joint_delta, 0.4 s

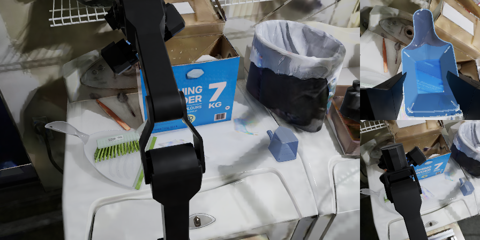R joints 2 93 110 -56 8 -27, 437 -8 326, 77 -10 -63, 23 -88 43, 52. Camera -249 49 681, 74 -15 -65, -20 -98 0

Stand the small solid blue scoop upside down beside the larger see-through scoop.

R407315123771561039495
